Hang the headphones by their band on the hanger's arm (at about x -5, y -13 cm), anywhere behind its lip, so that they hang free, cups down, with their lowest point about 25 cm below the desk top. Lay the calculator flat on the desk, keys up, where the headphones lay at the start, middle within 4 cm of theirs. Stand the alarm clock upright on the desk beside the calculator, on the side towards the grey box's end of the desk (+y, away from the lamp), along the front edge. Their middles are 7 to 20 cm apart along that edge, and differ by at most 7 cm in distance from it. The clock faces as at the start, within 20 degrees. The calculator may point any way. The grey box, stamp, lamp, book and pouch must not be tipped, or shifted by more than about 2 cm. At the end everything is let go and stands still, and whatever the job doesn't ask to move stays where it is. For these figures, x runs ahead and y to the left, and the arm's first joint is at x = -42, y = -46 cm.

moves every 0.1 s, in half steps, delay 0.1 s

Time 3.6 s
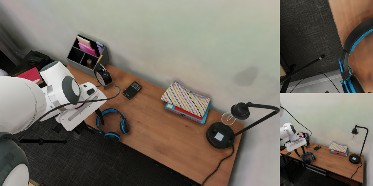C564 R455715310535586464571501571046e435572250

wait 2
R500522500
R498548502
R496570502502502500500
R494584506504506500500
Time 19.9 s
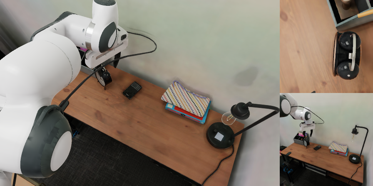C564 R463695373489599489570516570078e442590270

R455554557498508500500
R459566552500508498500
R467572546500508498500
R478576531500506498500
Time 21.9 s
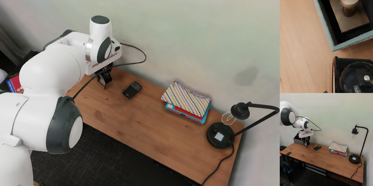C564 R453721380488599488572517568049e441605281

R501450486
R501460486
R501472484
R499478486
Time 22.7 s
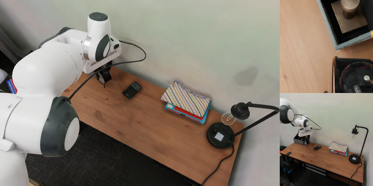C564 R453716380489599490572515568049e441601279

R502494494
R502500496
R502504498
hold
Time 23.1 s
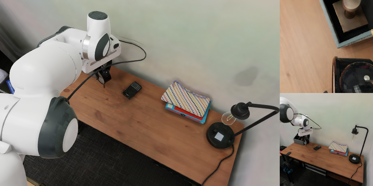C564 R453714379489599489572516567049e441600278

hold
R500502504
R498502504
R498502504
R498502504
R498502504
R498502504
R485502481
R471500456
R458498434502500498490
R451492419
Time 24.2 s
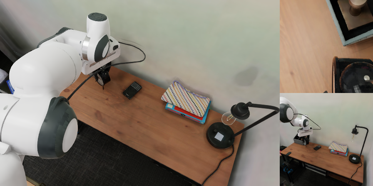C564 R452715376488598487572517567049e440598277

R449488411506502496490
R448486405506502496490
R452488403506502496490
R457490406508500496490
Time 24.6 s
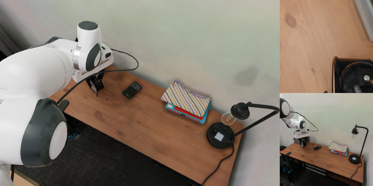C564 R444716366488598487572517567049e438591272

R470492428508500496490
R477498441508502496490
R483504451506502496490
R488504465506502496490
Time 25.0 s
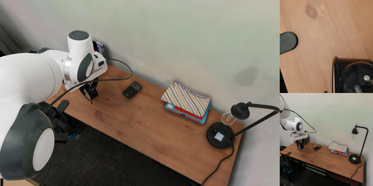C564 R439717356489599488572516568049e436584266

R493512476506502498490
R495514486508502498490
R498510492508502498490
R498512496506502498490
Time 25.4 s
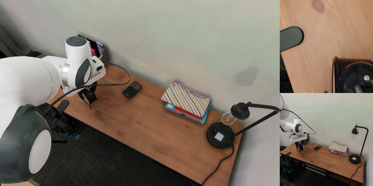C564 R437719352490599488572516568049e435583265

R500512500506502498490
R500512502506502498490
R498504500506502498531
R496498494506502498531
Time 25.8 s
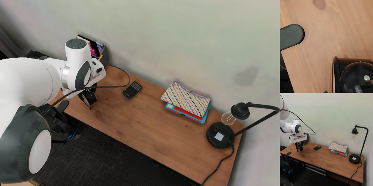C564 R437721351490599488572516568051e435583265

R496496496506502498526
R496496496506502498506
R498496496506502498500
R500498496506502498500
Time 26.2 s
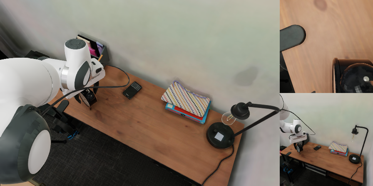C564 R436720351490599488572516568078e435583265

R500500496506502498500
R500500494
R500500496
hold
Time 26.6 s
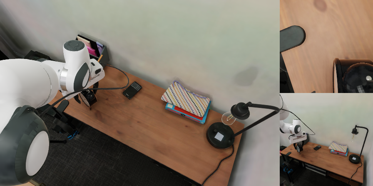C564 R436720351490599490572514568078e435582264

hold
R504500502
R504500502
R504502502
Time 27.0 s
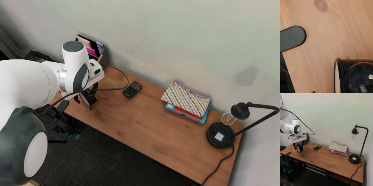C564 R436720350490599491572513568078e435581264

hold
hold
hold
hold
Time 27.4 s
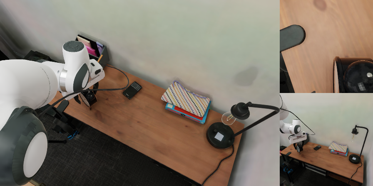C564 R436720350491599491573513568078e435581263

R512460499
R526420497
R538392492498504500500
R547378483496508500500
R551390483496516500500
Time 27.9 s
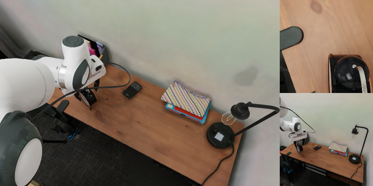C564 R440711351492599492574511567078e434578260

R553410483496524500500
R551438489496536500500
R548460495496544500500
R546478501496548502500
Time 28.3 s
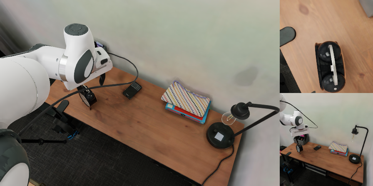C564 R449698350493600494582509557078e435573252

R545488507494550502500
R543500512494552502500
R541510514496554502500
R539526518496554502500
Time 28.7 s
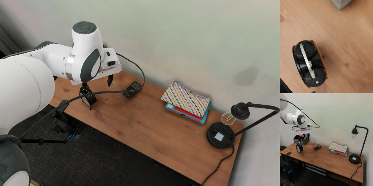C564 R457695350495600496594506534078e436573251

R539538522496554502500
R540548526498554502500
R540552532500554502500
R540554532500554502500
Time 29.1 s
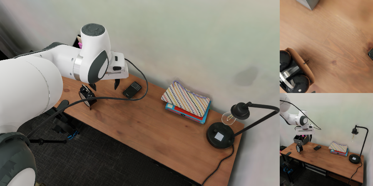C564 R463699351496600496600505508078e437574254

R540554534502554502500
R540552534502554500500
R540552534502554500500
R540552532500556500500
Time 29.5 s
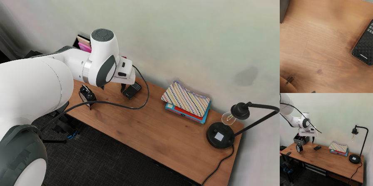C564 R471705353497600498598502482078e439578258

R538554532500556502500
R526542529500540502500
R524540529502536502500
R520538529502534502500
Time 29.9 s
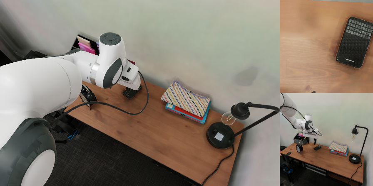C564 R477710354499600498591500458078e440581262

R520536527502534502500
R513532523500524502500
R511530521500522504500
R509528520500520504500
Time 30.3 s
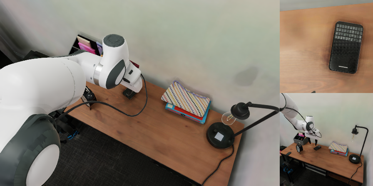C564 R480713356500600499584499446078e441584265

R511528519500520504500
R511528519500520502500
R511530519502520502500
R511530519502520502500
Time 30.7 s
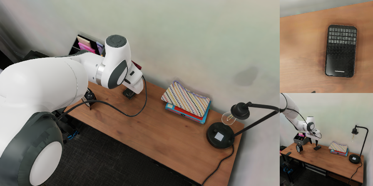C564 R482714356501600499580499440078e441585266

R505528518500514504500
R503522516500510504500
R499520516500506506500
R497516514500504506500
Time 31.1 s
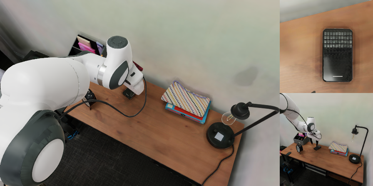C564 R484716357502600499575498434078e441587268

R497516512500504506500
R497516510
R496516508
R498512506
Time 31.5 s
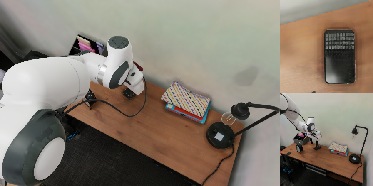C564 R483717358501600500574500433078e441588268

R500506502
hold
R500496498
R500494496
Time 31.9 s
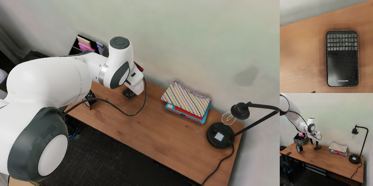C564 R483719359500600500573500432078e441589270

R500496494
R500496494
R500496494
R500496496
